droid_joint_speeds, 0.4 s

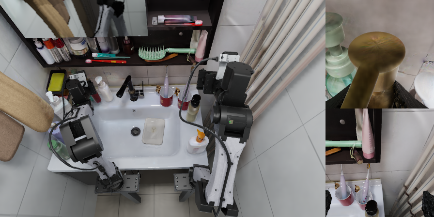R joints -10 64 108 -65 -4 -2, 265 -222 483, 93 -8 -37, -9 -100 0, 94. L joints 24 97 58 21 11 3, 480 364 203, 93 19 -30, 20 -98 2, 33. Camera -160 -32 946, 53 -1 -85, -2 -100 -1

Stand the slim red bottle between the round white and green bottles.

[0.00, 0.00, 0.00, 0.00, 0.00, 0.00, 0.00, -0.01, 0.05, -0.02, 0.07, -0.01, 0.00, 0.76]
